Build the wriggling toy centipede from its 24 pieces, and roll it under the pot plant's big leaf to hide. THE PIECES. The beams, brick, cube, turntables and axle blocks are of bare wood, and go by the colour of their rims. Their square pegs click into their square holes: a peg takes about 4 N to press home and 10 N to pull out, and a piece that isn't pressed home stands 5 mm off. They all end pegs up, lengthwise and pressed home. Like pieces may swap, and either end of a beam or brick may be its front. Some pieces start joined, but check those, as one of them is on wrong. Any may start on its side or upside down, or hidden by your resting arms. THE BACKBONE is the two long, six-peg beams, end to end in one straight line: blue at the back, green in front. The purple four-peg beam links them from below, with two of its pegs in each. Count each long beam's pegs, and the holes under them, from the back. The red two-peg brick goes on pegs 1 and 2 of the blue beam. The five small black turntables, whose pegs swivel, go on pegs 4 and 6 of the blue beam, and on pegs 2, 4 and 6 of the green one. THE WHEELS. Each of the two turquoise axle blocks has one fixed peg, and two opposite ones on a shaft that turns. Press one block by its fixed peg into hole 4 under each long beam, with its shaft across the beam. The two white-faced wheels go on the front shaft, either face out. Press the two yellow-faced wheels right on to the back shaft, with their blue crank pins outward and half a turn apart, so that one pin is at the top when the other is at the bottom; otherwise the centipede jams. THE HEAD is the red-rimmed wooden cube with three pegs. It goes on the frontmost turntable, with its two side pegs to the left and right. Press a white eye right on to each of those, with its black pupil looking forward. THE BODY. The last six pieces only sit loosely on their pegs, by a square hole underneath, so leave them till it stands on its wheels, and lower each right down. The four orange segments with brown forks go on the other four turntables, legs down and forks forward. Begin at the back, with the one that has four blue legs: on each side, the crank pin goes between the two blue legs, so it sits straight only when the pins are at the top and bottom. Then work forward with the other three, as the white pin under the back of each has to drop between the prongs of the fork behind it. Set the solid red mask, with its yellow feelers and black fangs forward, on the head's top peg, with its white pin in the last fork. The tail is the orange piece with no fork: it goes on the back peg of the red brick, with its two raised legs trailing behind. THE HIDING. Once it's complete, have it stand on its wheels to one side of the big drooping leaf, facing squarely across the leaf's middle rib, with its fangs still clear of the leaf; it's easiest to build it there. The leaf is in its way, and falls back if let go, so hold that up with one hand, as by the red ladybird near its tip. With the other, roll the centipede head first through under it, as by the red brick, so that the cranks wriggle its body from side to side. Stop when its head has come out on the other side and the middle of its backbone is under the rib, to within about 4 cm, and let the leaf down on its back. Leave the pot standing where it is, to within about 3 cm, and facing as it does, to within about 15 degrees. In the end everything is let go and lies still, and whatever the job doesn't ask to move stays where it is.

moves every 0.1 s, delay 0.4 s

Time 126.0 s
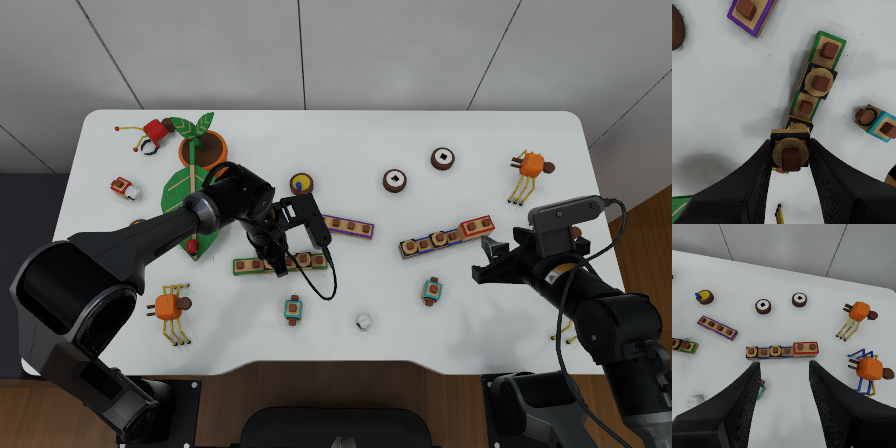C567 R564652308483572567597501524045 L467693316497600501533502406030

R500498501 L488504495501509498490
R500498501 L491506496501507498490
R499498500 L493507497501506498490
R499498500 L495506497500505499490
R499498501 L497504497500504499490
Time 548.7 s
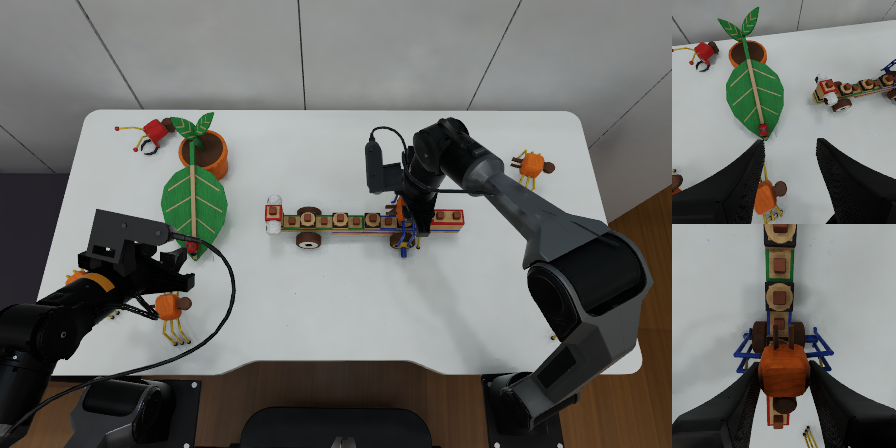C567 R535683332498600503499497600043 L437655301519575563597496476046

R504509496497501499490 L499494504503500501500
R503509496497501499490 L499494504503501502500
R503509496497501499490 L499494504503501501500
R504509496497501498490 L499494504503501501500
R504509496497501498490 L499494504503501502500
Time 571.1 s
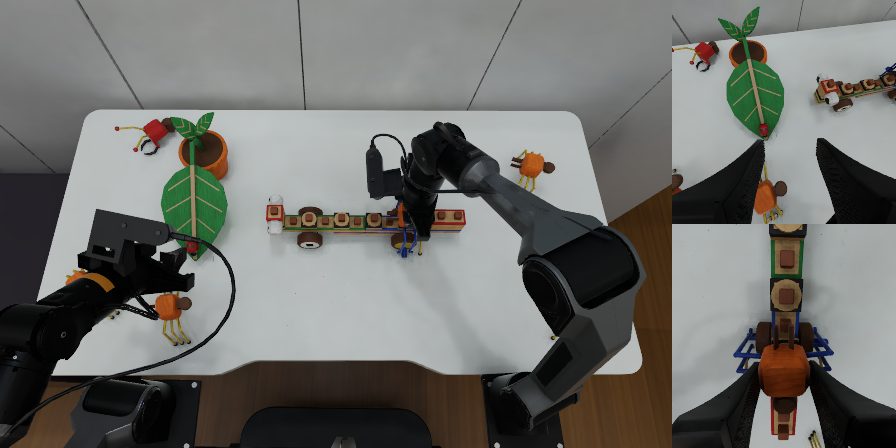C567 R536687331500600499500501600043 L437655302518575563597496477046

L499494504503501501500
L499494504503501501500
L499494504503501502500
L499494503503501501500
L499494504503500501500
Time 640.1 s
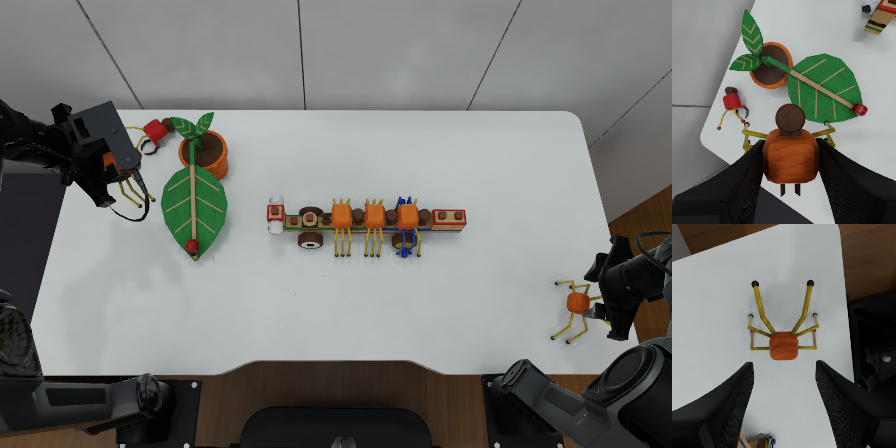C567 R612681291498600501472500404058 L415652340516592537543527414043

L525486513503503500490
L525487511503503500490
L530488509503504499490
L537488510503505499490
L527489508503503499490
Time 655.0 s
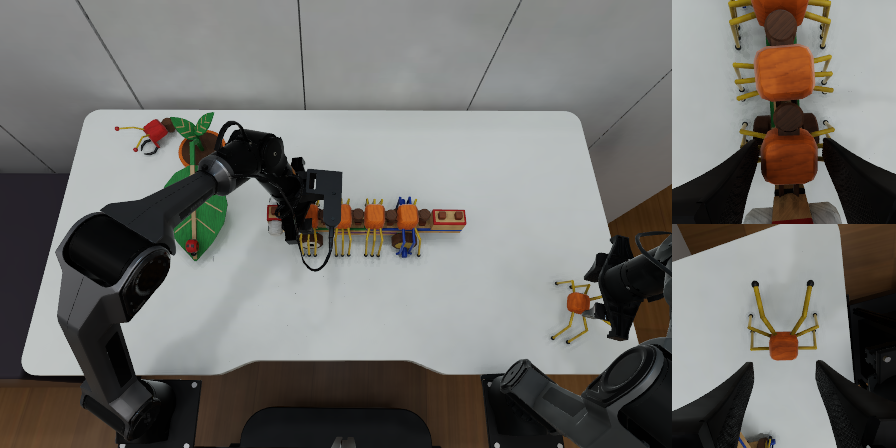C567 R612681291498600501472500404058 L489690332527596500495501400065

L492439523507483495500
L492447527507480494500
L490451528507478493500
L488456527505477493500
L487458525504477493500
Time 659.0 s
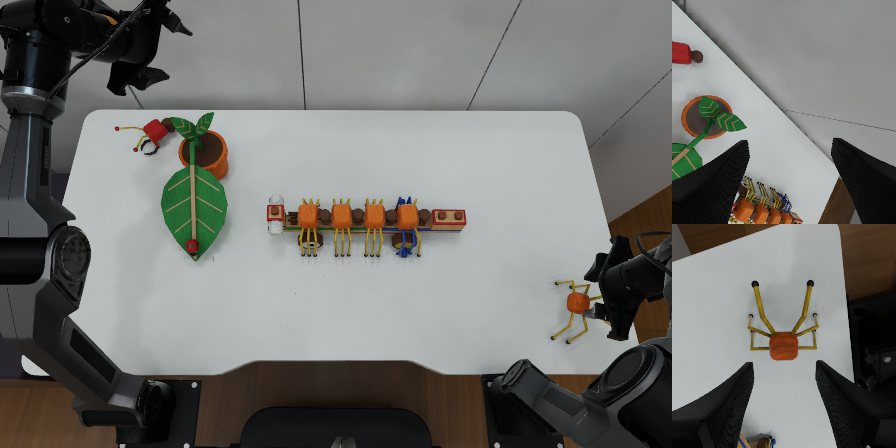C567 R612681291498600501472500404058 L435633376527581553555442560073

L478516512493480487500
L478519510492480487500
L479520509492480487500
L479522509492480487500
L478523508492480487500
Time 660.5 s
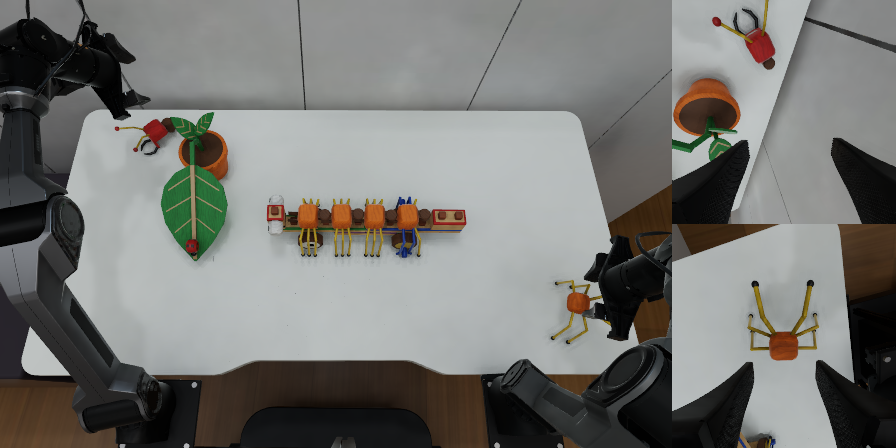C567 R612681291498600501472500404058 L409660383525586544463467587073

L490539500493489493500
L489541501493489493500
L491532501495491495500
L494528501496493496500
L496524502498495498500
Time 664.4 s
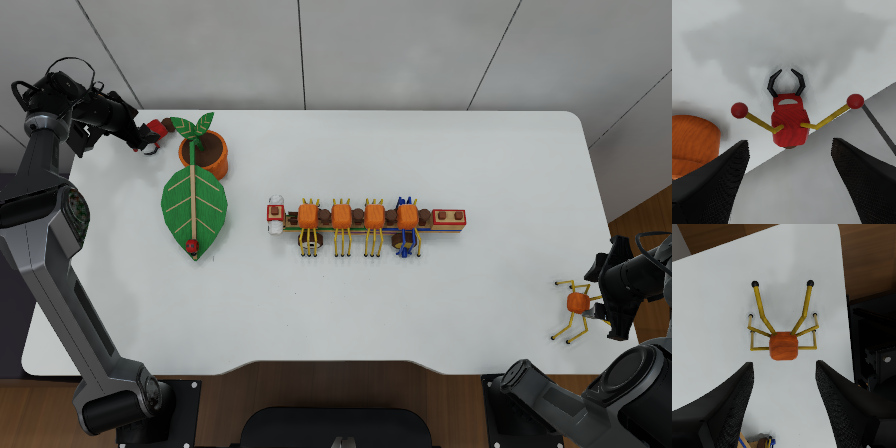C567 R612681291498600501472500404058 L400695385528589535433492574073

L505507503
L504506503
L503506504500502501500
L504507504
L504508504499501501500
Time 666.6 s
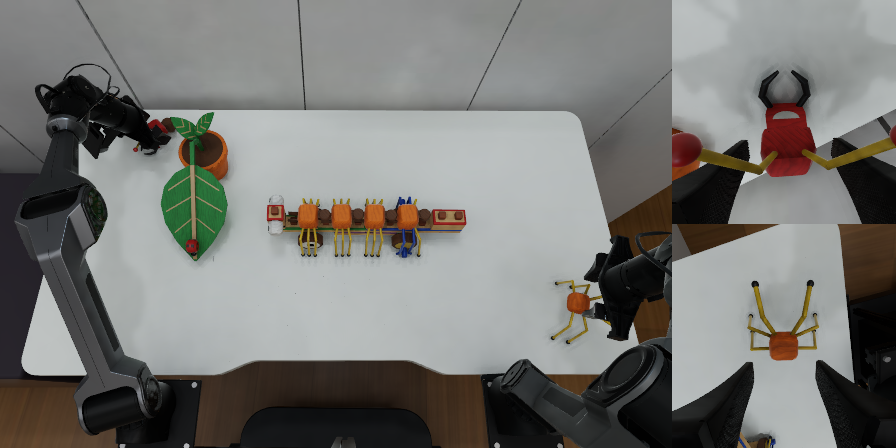C567 R612681291498600501472500404058 L402702388529590533432495573073

L500500500500500500460
L500500500500500500460
hold
hold
hold
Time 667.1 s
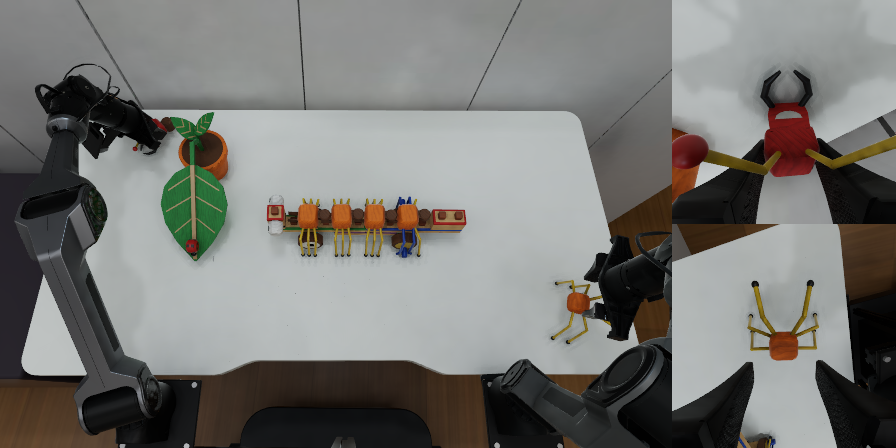C567 R612681291498600501472500404058 L402702388529590533432495573040

hold
L500484500
L501467501501500500490
L503446505506500501490
L505431510510499502490
L511421512514500503490
L516418512516500504490
L523421507515502503490
L527425503514502503490
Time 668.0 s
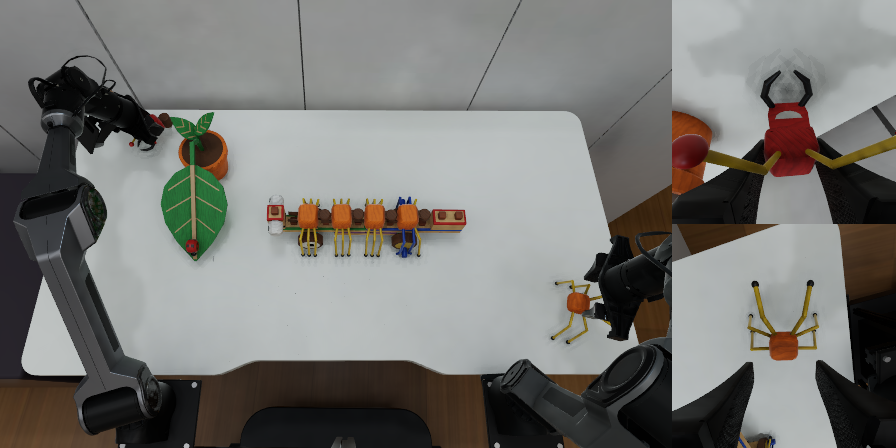C567 R612681291498600501472500404058 L403693388529590534432494573040

L532430498513504503490
L535433495512505503490
L540436490511507502490
L543439486511508502490
L546444479509509502490
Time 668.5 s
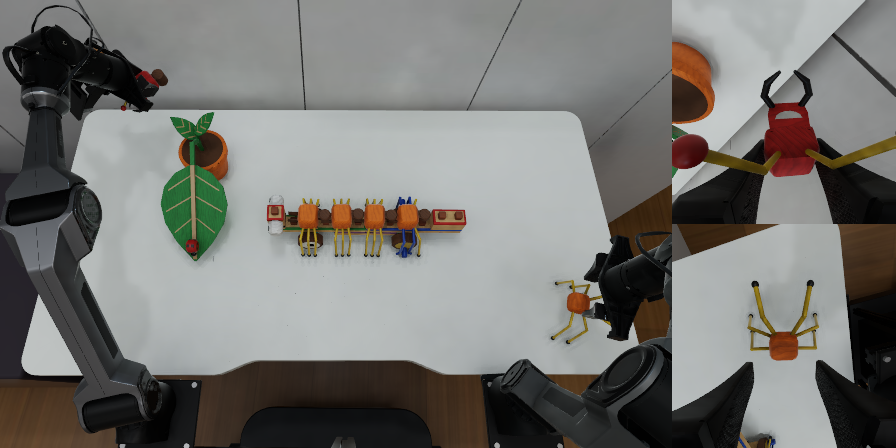C567 R612681291498600501472500404058 L412663391526584548435478573040

L548448475508510502490
L543457475507509501490
L538466475505508501490
L533472476504508501490
L522480484504505501490
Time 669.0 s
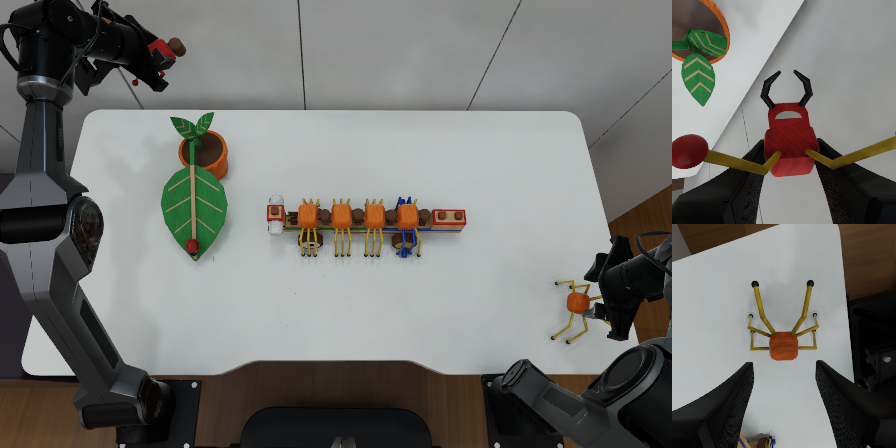C567 R612681291498600501472500404058 L430641386530578555445467576040

L522482481503506500490
L525484478502506500490
L530482474502508500490
L524484480503506500490
L523489477502506500490
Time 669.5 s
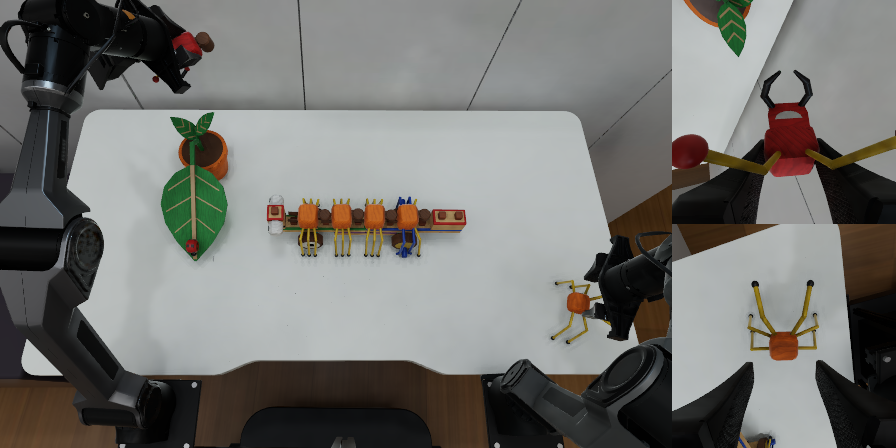C567 R612681291498600501472500404058 L444632378535576554453464581040

L524493473500507501490
L529495470500508501490
L522493478501506500490
L520499476499506500490
L519504473498507501490
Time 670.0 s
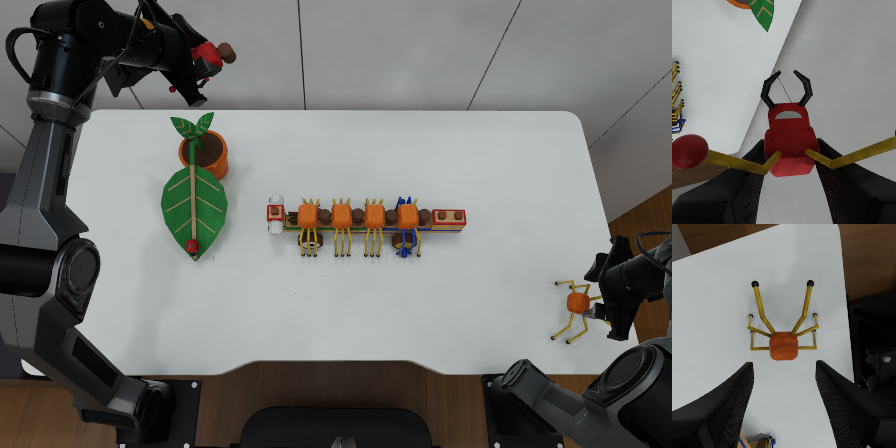C567 R612681291498600501472500404058 L455629368540577550461465585040

L523508468496508501490
L518504476498506500490
L515509476497507501490
L513515474496508502490
L516520469495510503490
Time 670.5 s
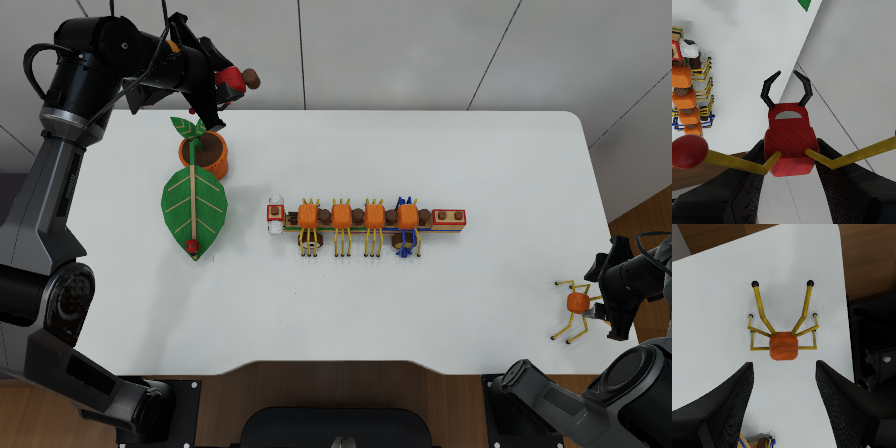C567 R612681291498600501472500404058 L465631357543580541471469591040

L513514476497508502490
L511516477496507502490
L508520476495507502490
L509526472493508502490
L507519479495507501490
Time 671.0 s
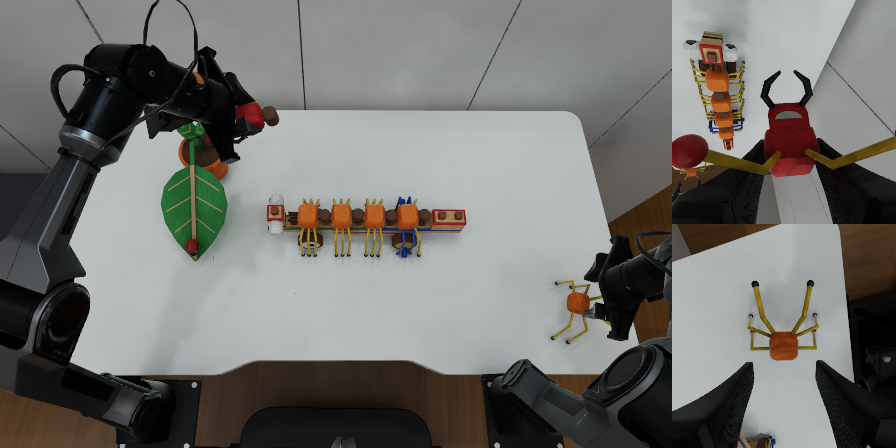C567 R612681291498600501472500404058 L471639347543585529481477595040

L506519480495506501490
L505522479494506501490
L504529475492507502490
L504522481494506501490
L504524488497504500490
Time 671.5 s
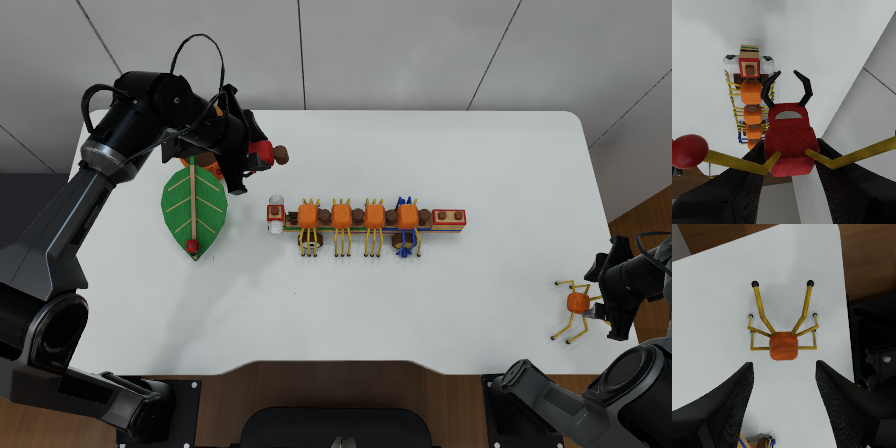C567 R612681291498600501472500404058 L473649338541590517490486599040

L504527494
L504530496500502499490
L504523498
L505520500
L504518500
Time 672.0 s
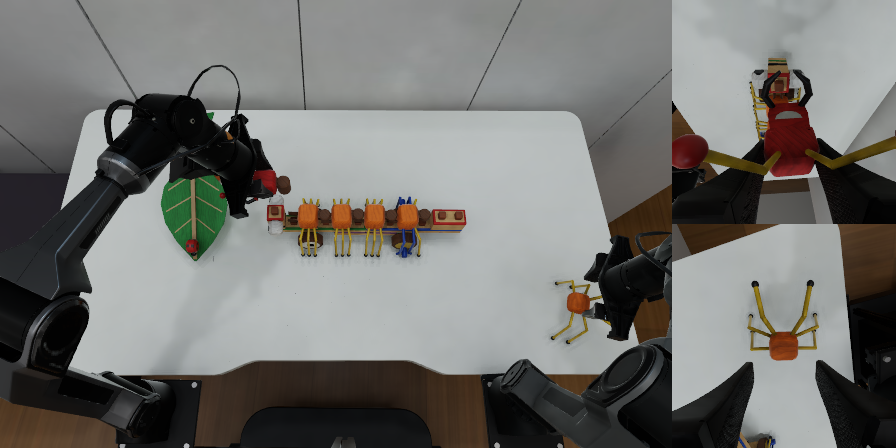C567 R612681291498600501472500404058 L473660330538592506497495600040

L504517500
L503515500
L503512501
L503511501
L502511501
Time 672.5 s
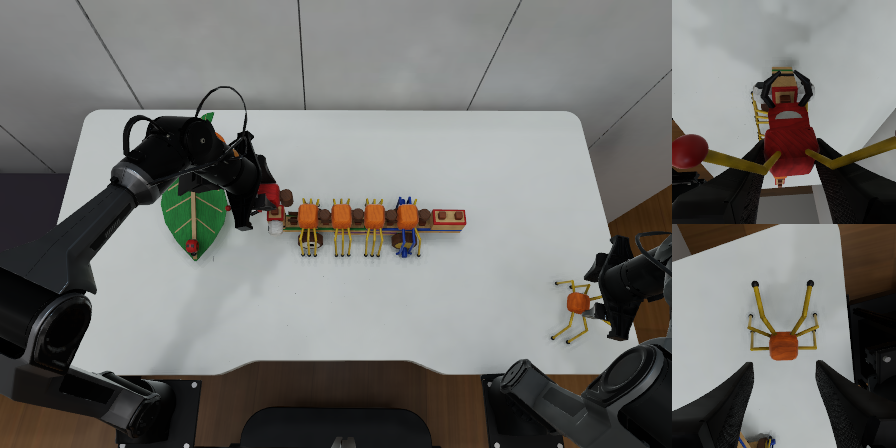C567 R612681291498600501472500404058 L474669330538592506498495600040

L502511500
L502510500
L502507501
L502504501
L501502501
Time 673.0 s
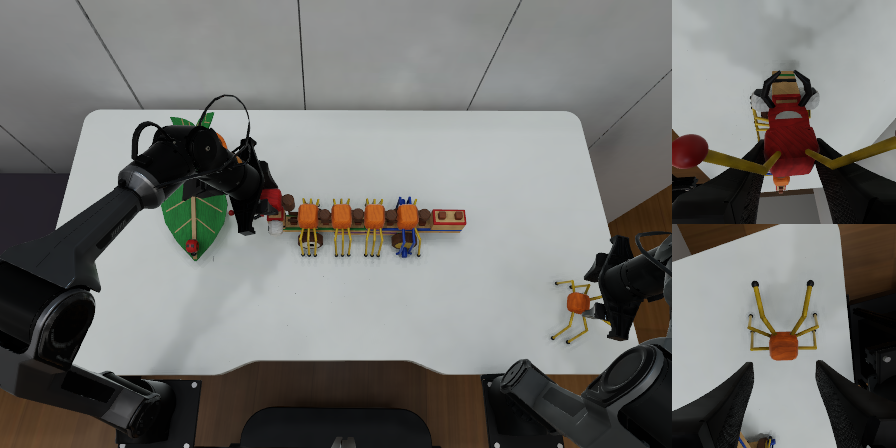C567 R612681291498600501472500404058 L474673330539592506498494600040

L501502500
L501502500
L501502501
L501502501
L501501501
L501501501
L501502501
L501502501
L501502501
L501501501
L501501501
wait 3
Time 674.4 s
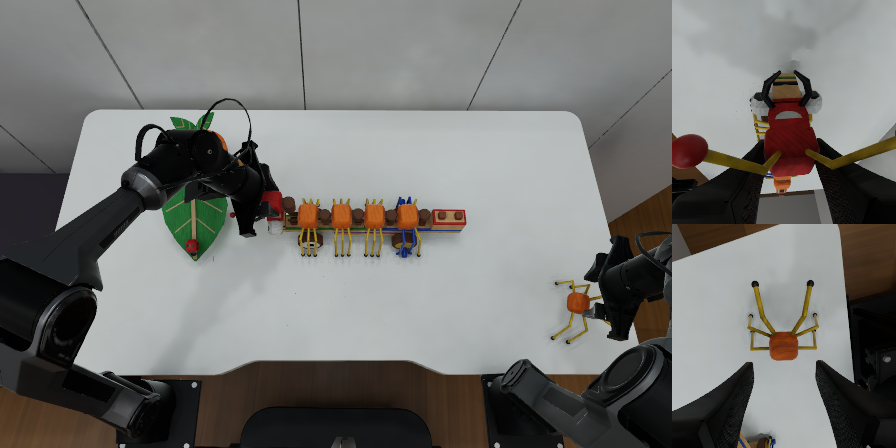C567 R612681291498600501472500404058 L474674330539592506499494600040

hold
hold
hold
hold
hold
L500504500
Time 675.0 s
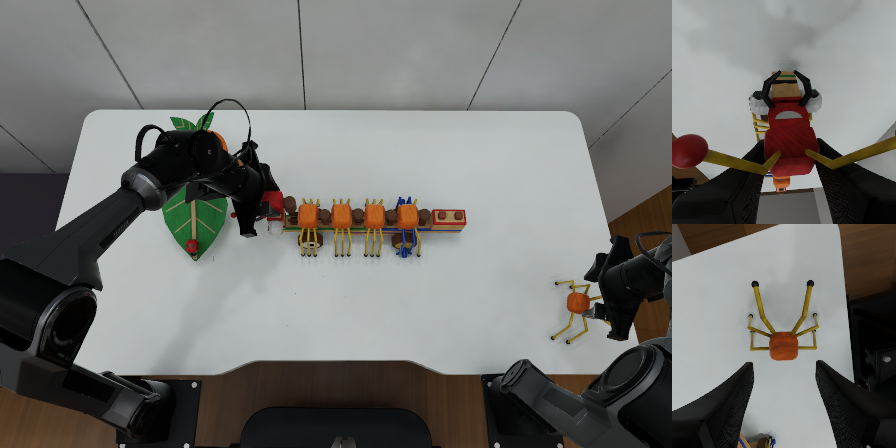C567 R612681291498600501472500404058 L474674330540592506498494600040

L499507500
L499506500
L499506501499499501490
L500507501
L500505501
L499506502
L499507501
L499506501
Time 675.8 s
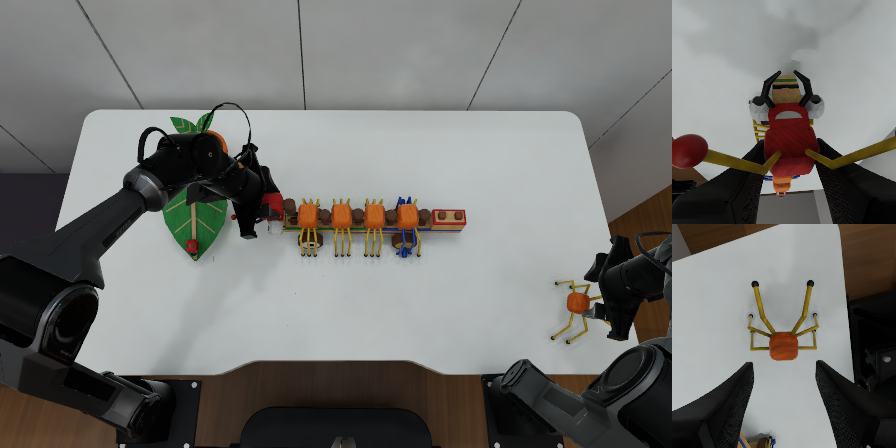C567 R612681291498600501472500404058 L474677330539592505498495600040

L500503500
hold
hold
hold
hold
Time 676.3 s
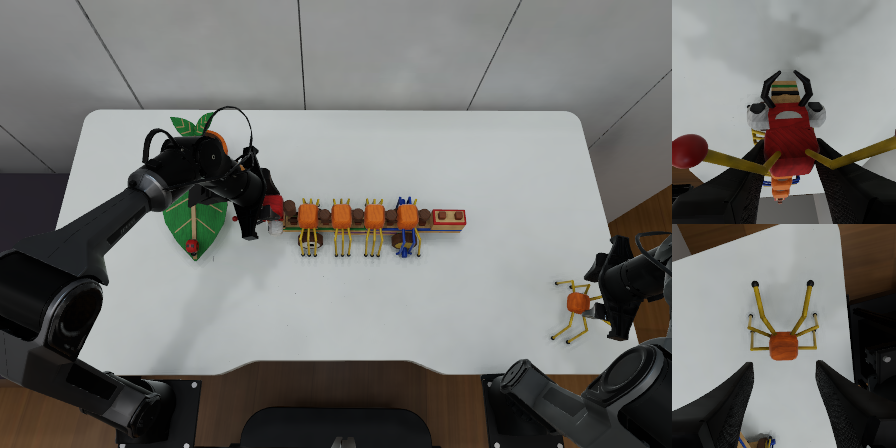C567 R612681291498600501472500404058 L474679330539592506497495600040

hold
L500502500500500501490
L499503500500501502490
L500503500
L500502500
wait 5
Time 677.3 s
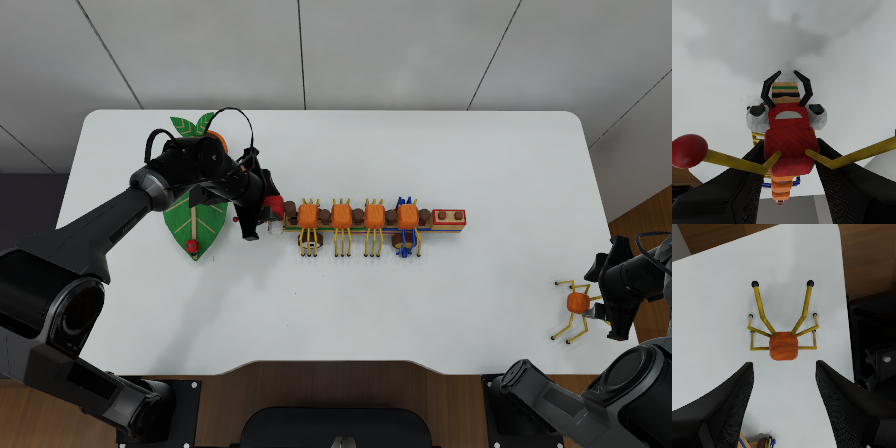C567 R612681291498600501472500404058 L474680330539592505498495600040

hold
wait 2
L500500501
L500501501
L500502501
L500503501
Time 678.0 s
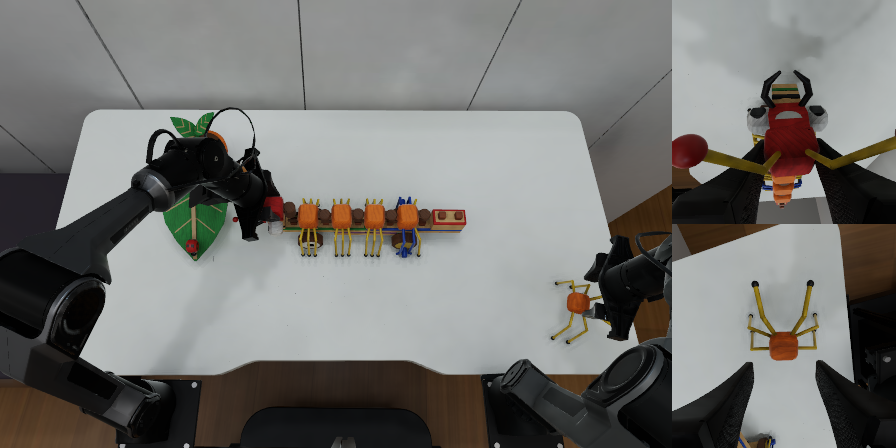C567 R612681291498600501472500404058 L474680330537593505498495600040

L500503501
L500503501
L500503501
L500504500
L499504499
L499504499
L499507498
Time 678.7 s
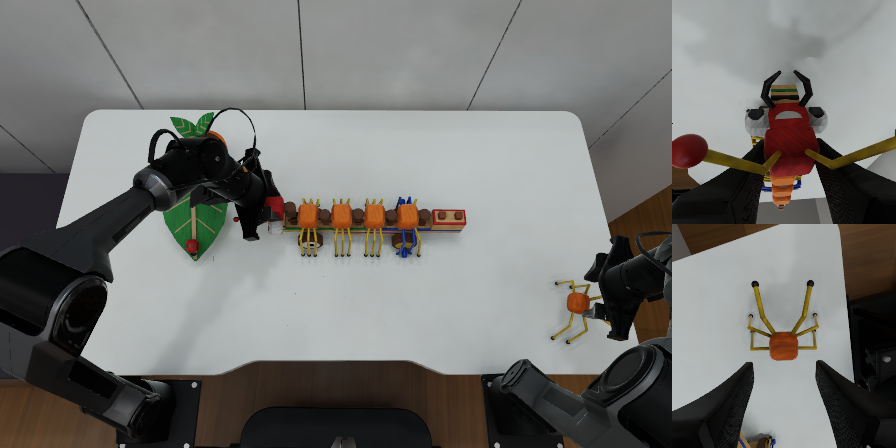C567 R612681291498600501472500404058 L474681330537593505498495600040

L499510498
L498510498499500500490
L498510498
L497512498
L497511498
L497511498
L497510498
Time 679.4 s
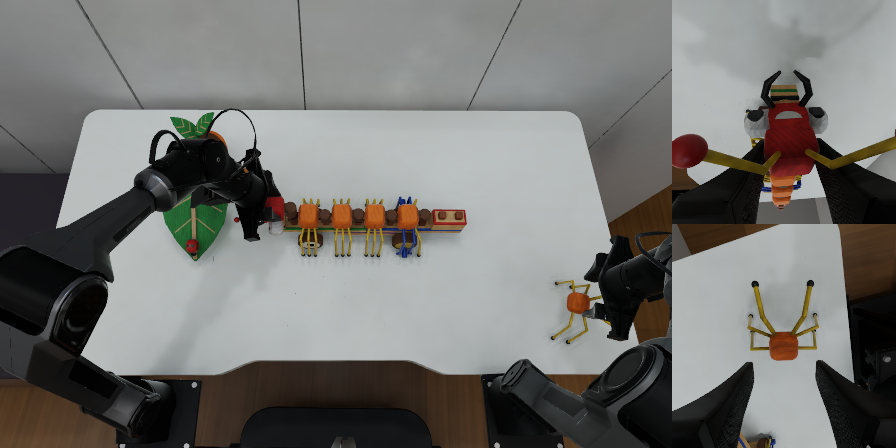C567 R612681291498600501472500404058 L474681330538592505498495600040

L497509499
L498508499500499500490
L498507500
L498507500
L498507500
L498507500
L498507500
L498507500
L498507500
L498507500
L498507500
L498506500
L499504500
L499505500
L499505500
L499506500
L499505500
L498508499499499501490
L498511498
L498511498
L497512498498499504490
L497513498498499506490
L497512497497500506490
L496512498498500504490
L495509498498500498490
L496505498499500492490
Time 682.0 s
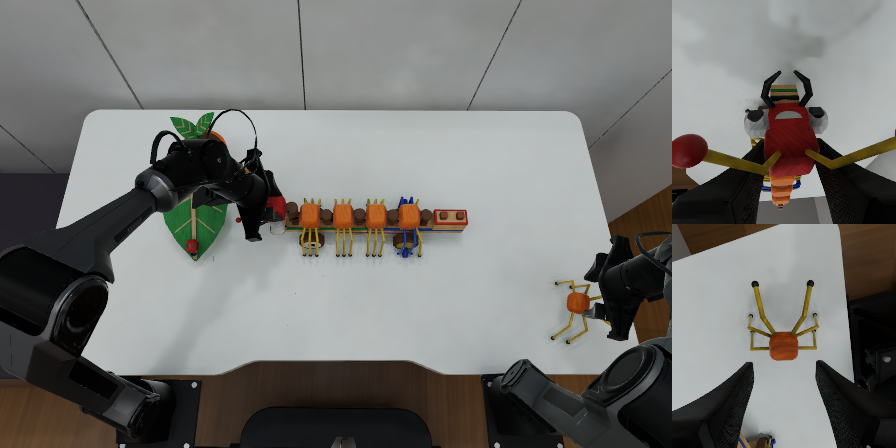C567 R612681291498600501472500404058 L475681330537593506497495600040

L496505498499500492490
L496505497499500495490
L496504498497500501490
L495505498496500505490
L495504498496499505490
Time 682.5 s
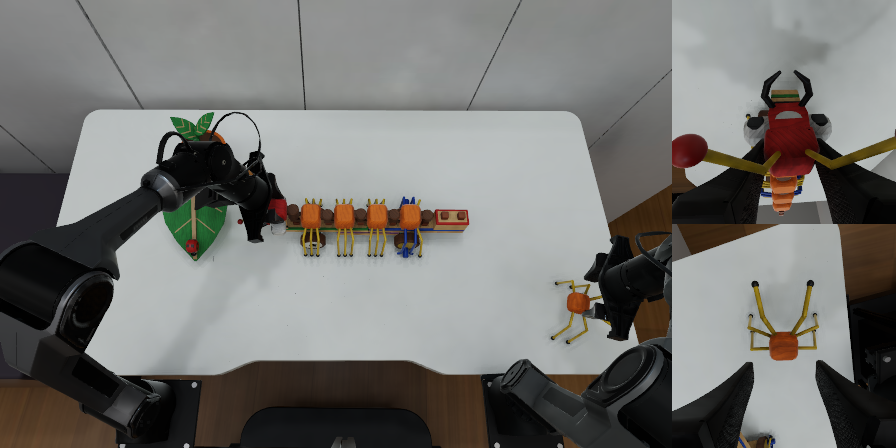C567 R612681291498600501472500404058 L475684330540592504498496600040

L496504498497499503490
L496505498501499502490
L496505498505500501490
L496505498505500501490
L495504498503500501490
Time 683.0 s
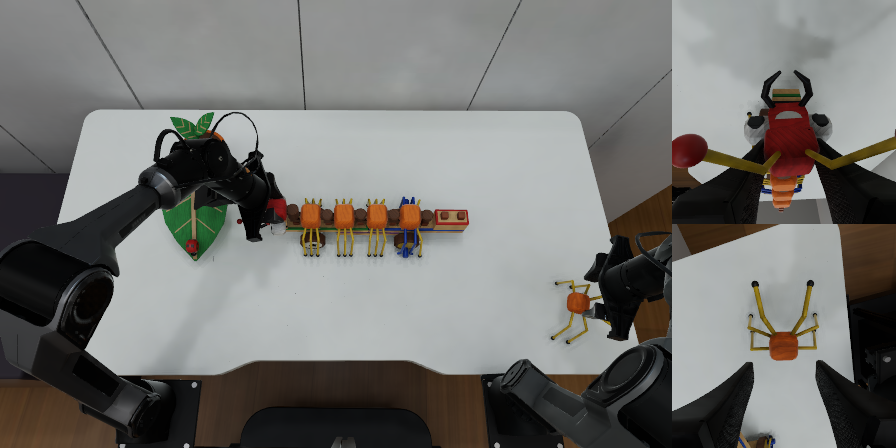C567 R612681291498600501472500404058 L475683330538592503498498600040

L495505498499500502490
L495505498497500502490
L495505498497500502490
L495505498497501501490
L496503498
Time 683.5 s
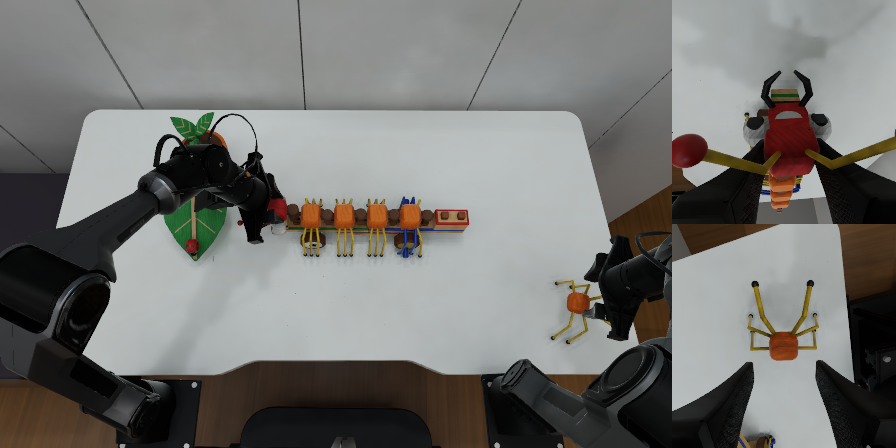C567 R612681291498600501472500404058 L475684330538592506497494600040

L496502499499500501490
L497501500
L497500501500499500490
L497500501
L497500500
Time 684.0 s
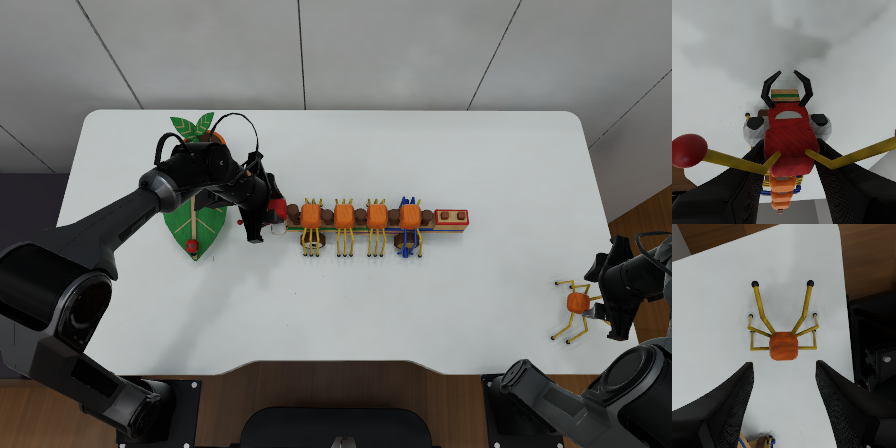C567 R612681291498600501472500404058 L475684330538592505497495600040

L497500500
L497500500
L497500500
L497500500
L497500500
L497500500
L498500500
L499500500500500500516
L499500500500500500516
L499500500500500500514
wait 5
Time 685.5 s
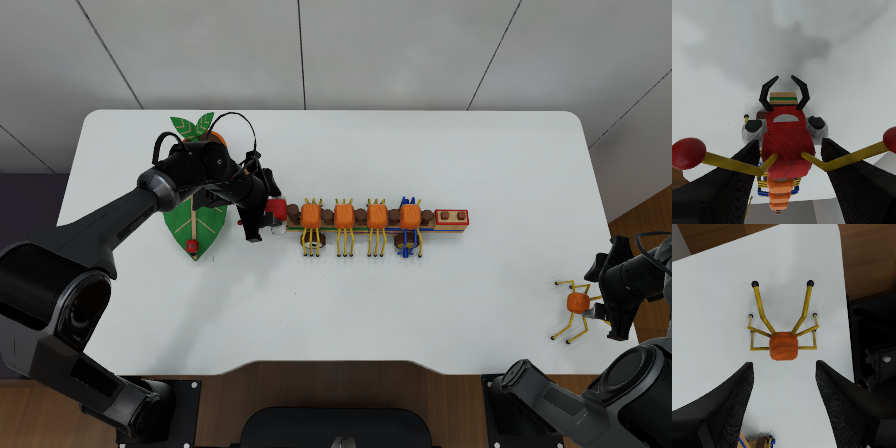C567 R612681291498600501472500404058 L474684331538592506496496600055

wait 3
R502509500500500499511
R503515500500500499511
R503518500500500499506
R503517499
R502515499
R502514499
R502510499
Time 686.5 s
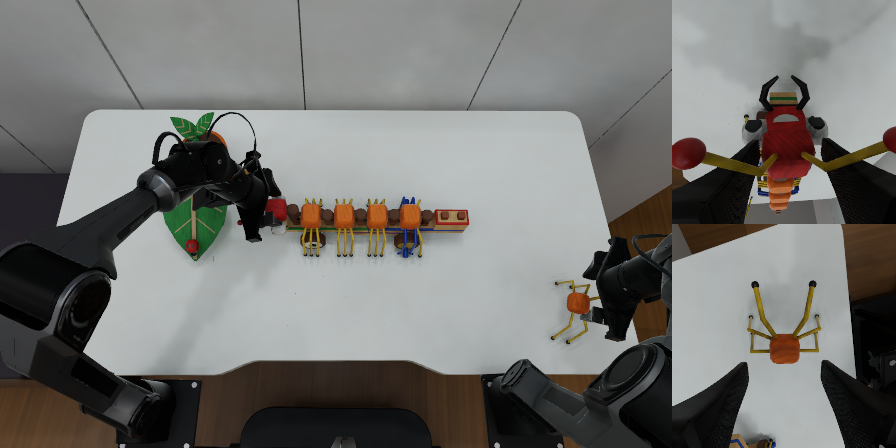C567 R613684291499600501472501404068 L474684331538592506496496600055

R501509499
R501509499
R501511498
R501511499
R501509499
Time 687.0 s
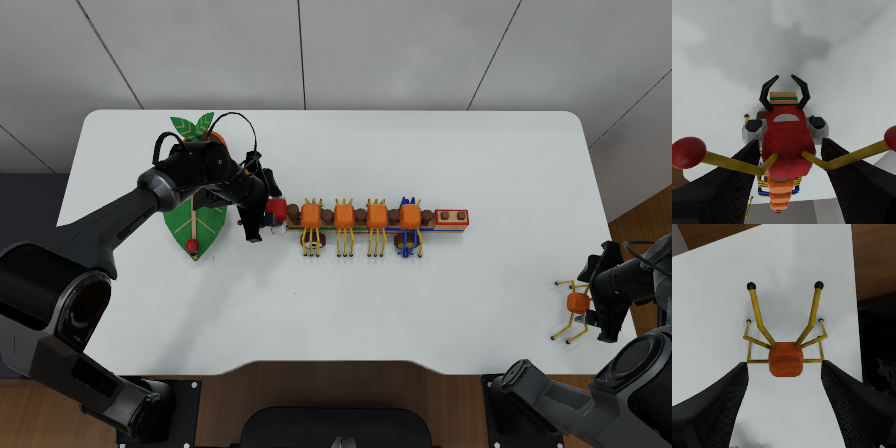C567 R613688291499600502471501404069 L474684331538592505497495600055

R501506499
R501503498
R500503498
R500502498
R500502498
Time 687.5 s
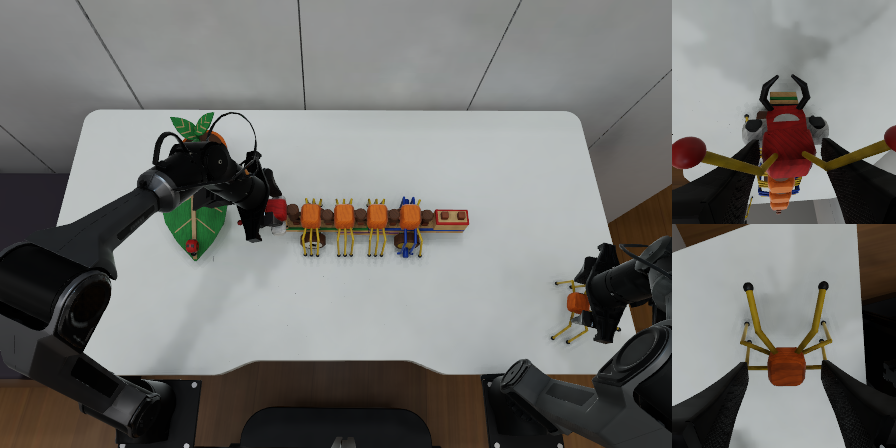C567 R613691291500600502471501404069 L474684331538592505497495600055

R500502498
R500502498
R500502498
R500502498
R500502498
R500502499
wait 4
R500501500499500500460
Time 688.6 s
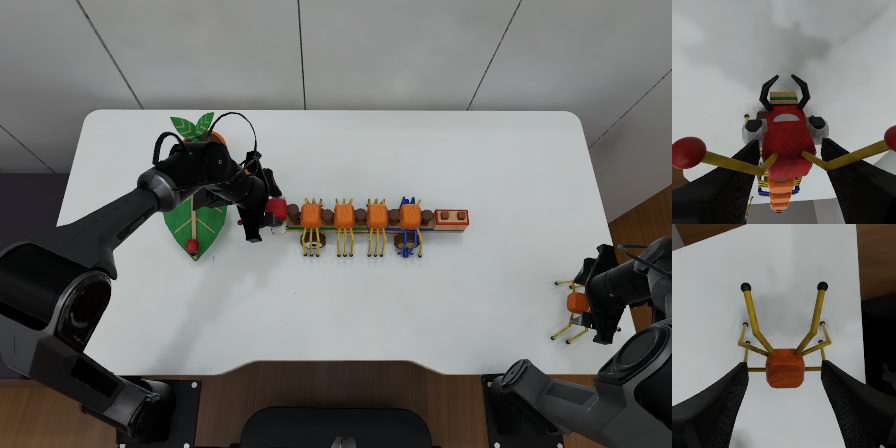C567 R613691291500600501472501404069 L474684331538592505497495600055

R500500500499500500460
R500500500500500500460
R500500500500500500465
R500499501500500500467
R500499501500500500467
R500499501500500500467
hold
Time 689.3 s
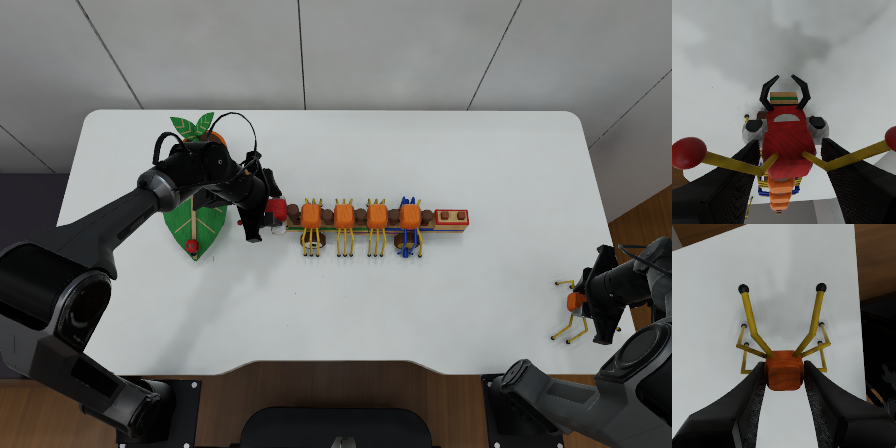C567 R613692291500600500471500404034 L474684331538592505497495600055

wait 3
R500492501 L493486499
R500484501 L487473498
R499479504501499500490 L481462498502503501500
R498476508 L479456500505505502500
R497480509 L482464501505505502500
R493480516501497500490 L480468500507510504500
R490479522501497500490 L476471499510514505500
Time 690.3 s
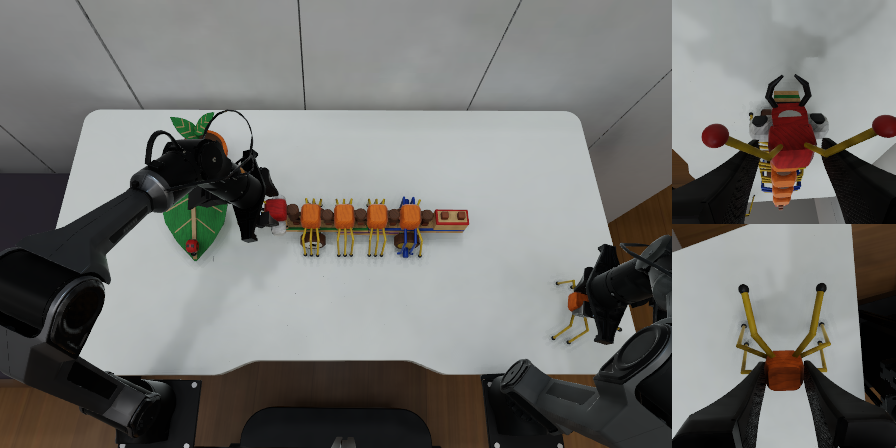C567 R613689291499600500471499404034 L472678329538593505498496600055

R487478527501496500490 L473476498512518507500
R484479528501496500490 L472481498512519508500
R481483528500496501490 L473491497511519509500
R480485527500496501490 L474497496510520510500
R479487527500496501490 L476503495509520510500
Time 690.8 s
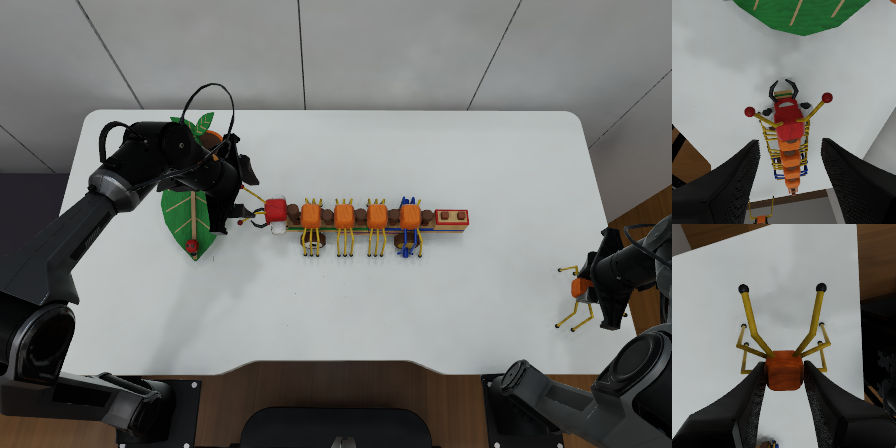C567 R611682298500600501474501403034 L463665328534594508515486598055

R477488526500496501490 L477505497509520510500
R475489525500497501490 L478507498509520510500
R474490524500497501490 L479509500509520509500
R473491523500497501490 L480510500509521509500
R472492523500496501490 L481512500509521509500
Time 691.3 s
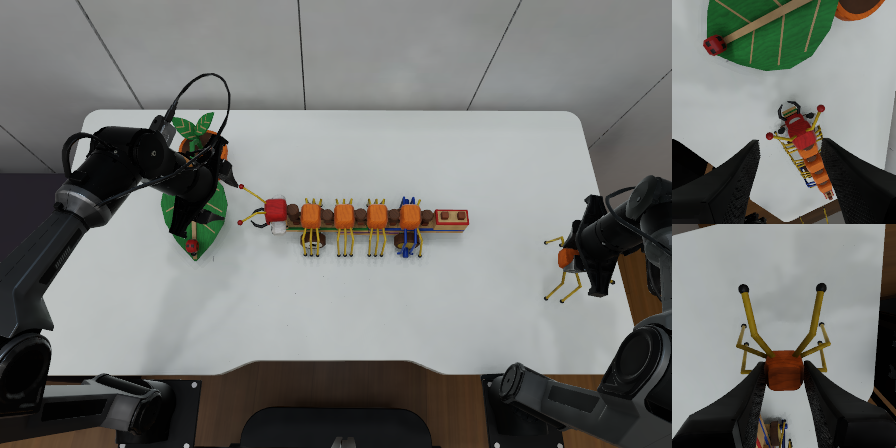C567 R603676309499600501481501402034 L453664324524596511544479587055

R471493522500496501490 L482513500509521510500
R471494522501496501490 L482514500508521510500
R470495520501497501490 L482515500507521510500
R469495520501497501490 L483516499507521509500
R467496518501497501490 L484516498507522509500
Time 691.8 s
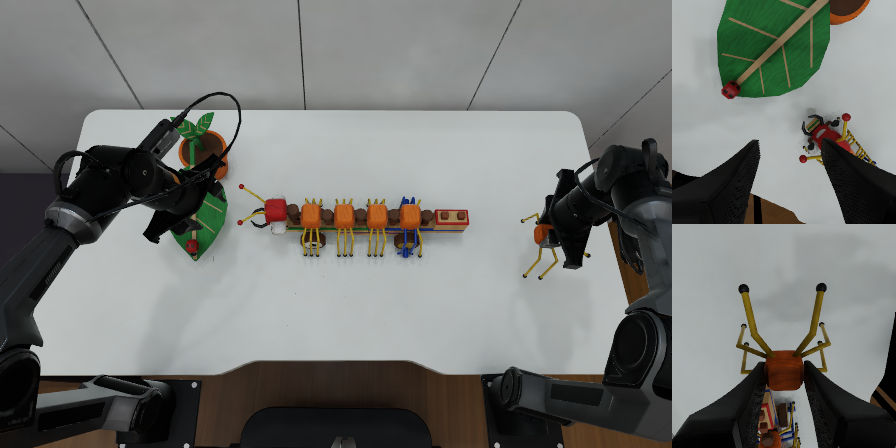C567 R593674319499600501486501401034 L445669322516598514571479567055

R467497516501497501490 L485517498507522509500
R466499514500497501490 L485517498506522509500
R466500512500497501490 L486517498506521509500
R476500508 L490511501505514506500
R479500505499498501490 L491509501505513505500
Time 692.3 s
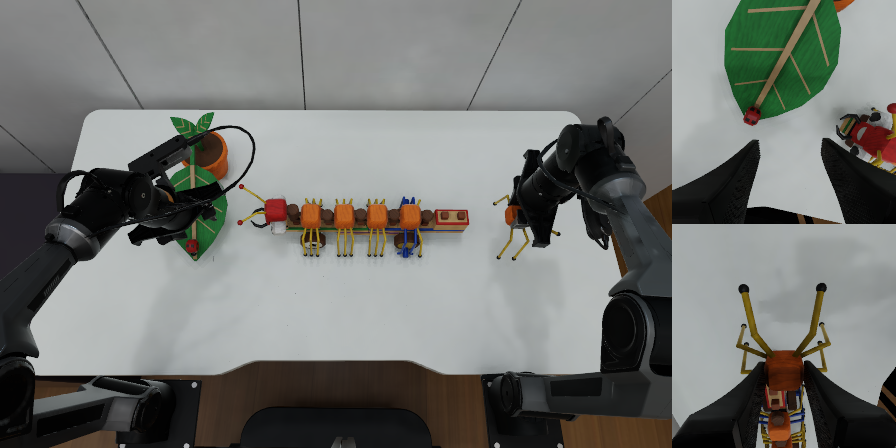C567 R580673327498600502491502400034 L439677319508598516590486541055

R481500504 L492508501504511504500
R480500504499498501490 L492509500504512504500
R483500502 L493507501503509504500
R486501501 L494506502503508504500
R489502500499499501490 L494505502503507503500
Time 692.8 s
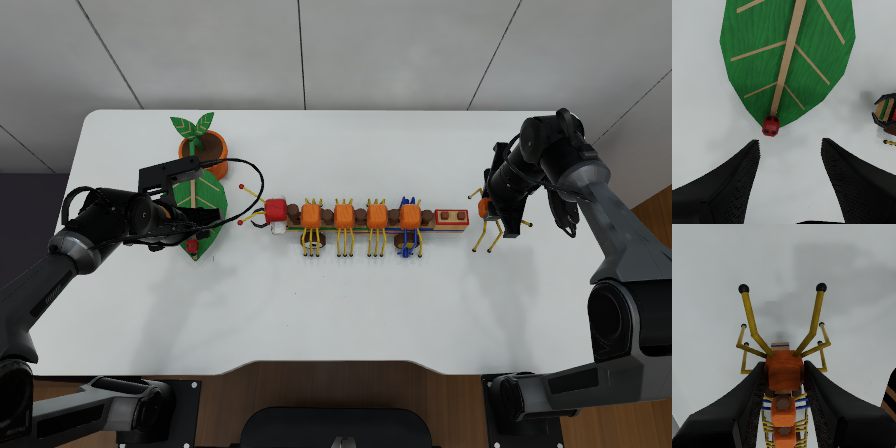C567 R570675331498600501494501400034 L435683317503598518598494518055

R490502500 L495506501503507503500
R491502501 L495507501503507502500
R491502501500499501490 L495506501503507503500
R491503501 L495506502503507503500
R493501501 L496503503503504502500
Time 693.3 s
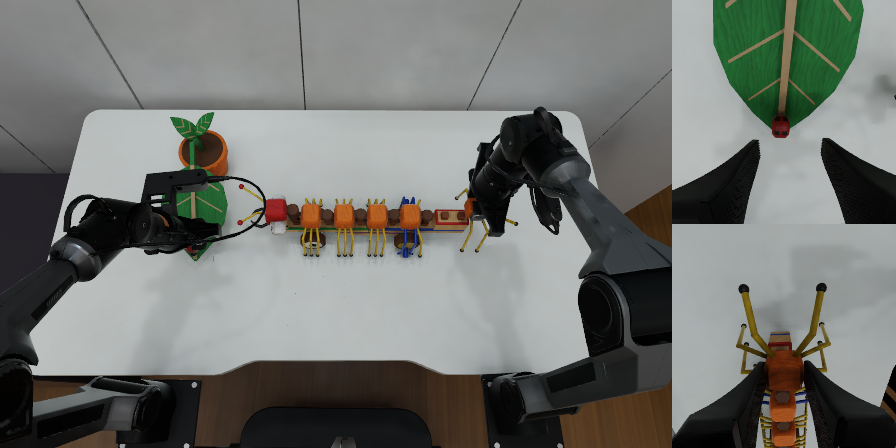C567 R565677331498600499496499400034 L432686315501598519600498505055

R495500501 L497501504
R496499501 L498500504
R497499500 L499499504
R497499500 L499499504
R497498501 L499499505
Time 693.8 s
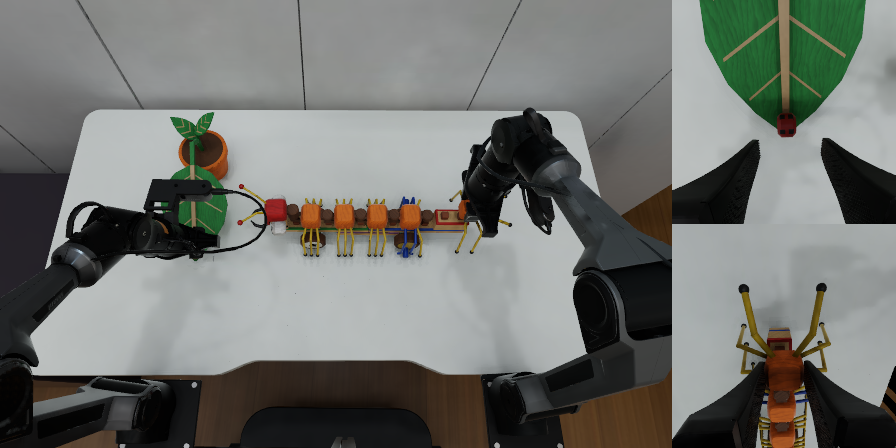C567 R564678331498600499497498400034 L431689314499598520600502496055

R497498500 L499499505
R497498500 L499499504
R497498500 L499499504
R497498500 L499499504
R497498500 L499499505
R497498500 L499499505
R497498500 L499499504
R497499500 L499499503
R498499500 L499499503
L499499503
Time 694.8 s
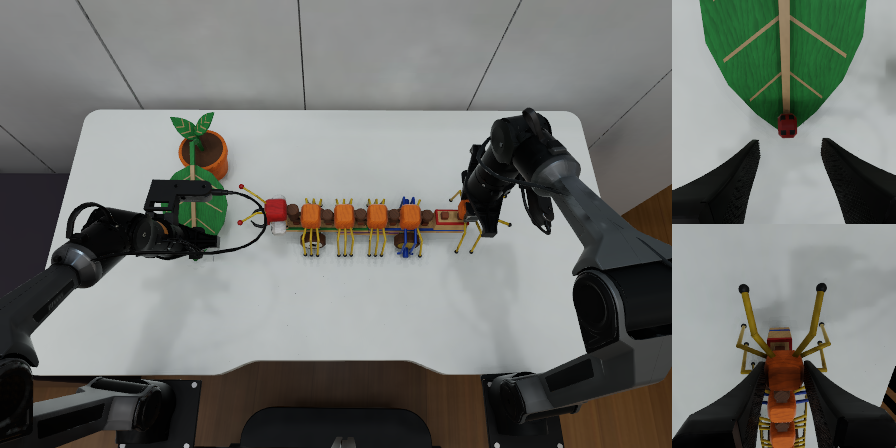C567 R563678331498600498497498400034 L431689314499598521600502496055

L499499502
L499499502
L500499502
L500499502
L500499502
L500499502
L500499502
L500499502
L500499502
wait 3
R500503501
R500506501500500499490
R501508502
R501510502500500498490
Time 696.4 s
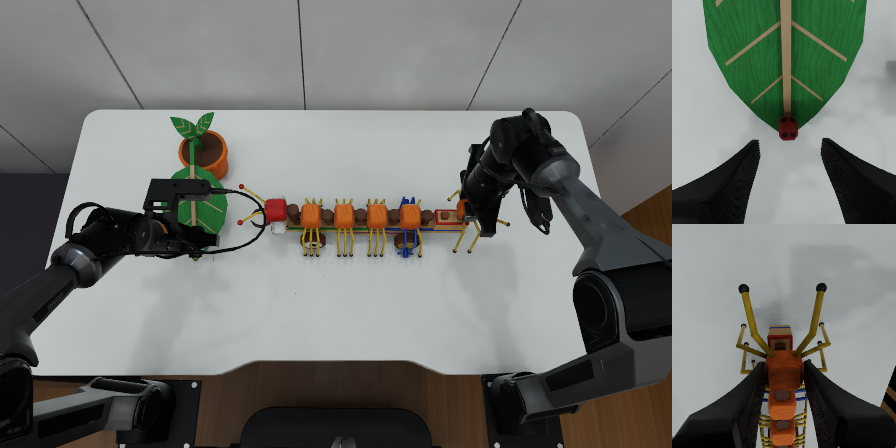C567 R563678331497600499497499400035 L431689315499598522600502496055

R501511502
R502513502
R503511501
R503508501
R503505500
R503505500499499497490
